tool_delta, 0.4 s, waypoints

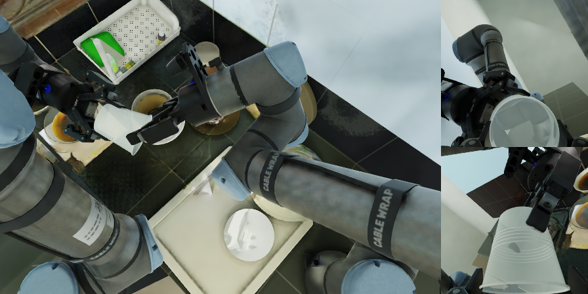R -159 461 223, -90 39 -20, 10 62 78, 88. L -204 454 234, 84 -11 -53, -43 48 -77, 65. Camera 759, 1 93 38, 100 -1 0

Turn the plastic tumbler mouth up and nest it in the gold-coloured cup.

R500500502500500500460 L500500500500500500460
